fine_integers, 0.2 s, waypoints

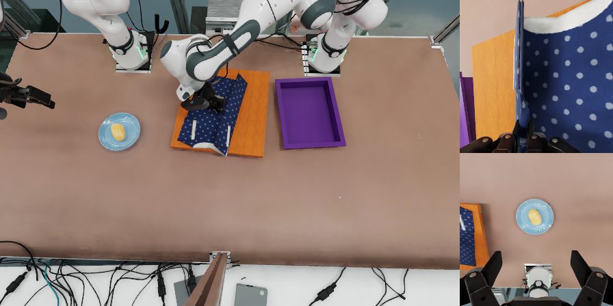R 532 -546 444, -13 5 -99, -4 -100 -4, 89. L 375 -20 137, 21 49 -84, -19 -83 -53, 12. Camera 878 33 1050, -32 -1 -95, -2 100 -1
53209,-54561,44395,-30908,640,2108,8880,37527,-2022,13697,-25671,3285,-2070,1187

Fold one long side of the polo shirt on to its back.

53207,-54562,44398,-30908,639,2108,8886,38334,-2284,11780,-25480,2609,-2612,5
